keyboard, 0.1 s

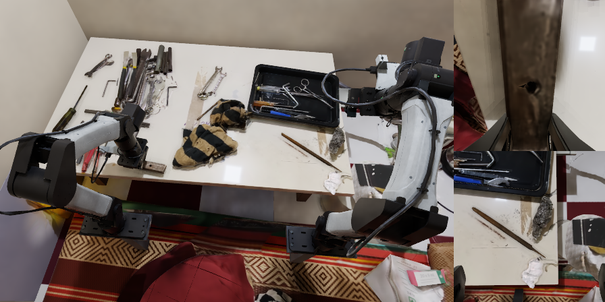R 373 552 438, 5 87 48, 100 -2 -7, 98. L -286 834 414, 1 100 1, 21 -2 98, 30. Camera 863, 1 87 49, 100 -2 0

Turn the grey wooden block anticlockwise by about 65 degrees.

L> f2 x30
